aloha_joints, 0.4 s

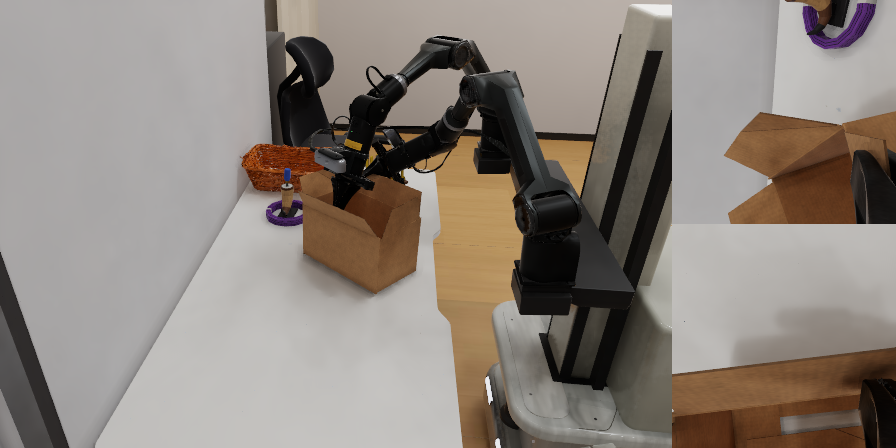R joints 46 134 -107 -1 43 -2, 386 91 185, 26 28 -92, 72 -70 -1, 0. L joints -68 138 -87 85 55 -47, 342 -95 175, 86 -1 -51, -51 -9 -86, 3. Camera 276 1183 758, 9 -87 -49, -99 -11 0
[-1.190, 2.400, -1.511, 1.477, 0.958, -0.823, 0.03, 0.808, 2.334, -1.861, -0.018, 0.747, -0.040, 0.00]

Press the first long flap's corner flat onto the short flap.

[-1.188, 2.393, -1.515, 1.457, 0.943, -0.797, 0.00, 0.811, 2.162, -1.548, 0.360, 0.646, -0.416, 0.00]
